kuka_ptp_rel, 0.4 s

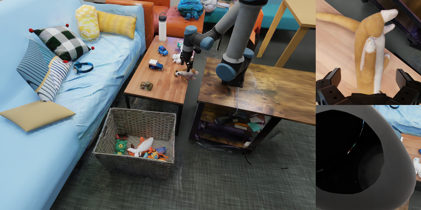R joints -209 -87 148 -150 -90 112, 339 -38 117, 0 -1 -100, -62 78 -1, 85. Camera 246 1010 880, 18 -63 -76, -96 -28 0

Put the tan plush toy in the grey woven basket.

PTP_REL {A1 -0.01, A2 5.53, A3 1.06, A4 -6.59, A5 0.00, A6 -0.01}
